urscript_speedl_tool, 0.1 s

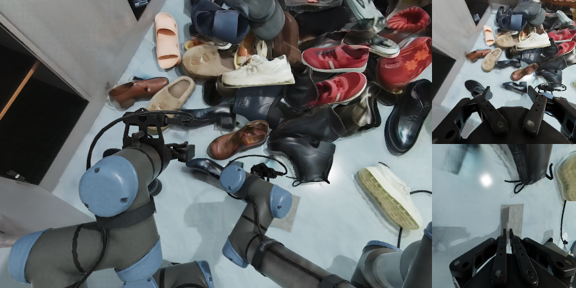R 138 1032 83, 47 87 -17, 82 -50 -29, 9. L -158 649 201, 5 88 48, 100 -2 -8, 88. Camera 1072, -6 95 29, 100 6 0

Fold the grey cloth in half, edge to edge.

speedl(in_tool([-0.003, -0.008, 0.009, 0.00, 0.00, 0.00]), a=5) # right
rq_move(255) # right
speedl(in_tool([0.000, 0.000, 0.000, 0.00, 0.00, 0.00]), a=5) # left
rq_move(0) # left
